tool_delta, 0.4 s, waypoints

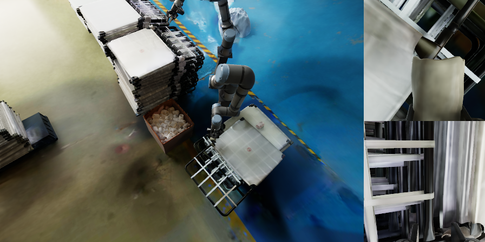R -114 1053 1644, -54 82 -20, -67 -56 -49, 39. L 325 1456 594, 11 99 1, -96 10 26, 47. Camera 1934, 1 89 45, 100 -2 0

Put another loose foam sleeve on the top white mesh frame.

R500500500500500500499 L446297521496504528499
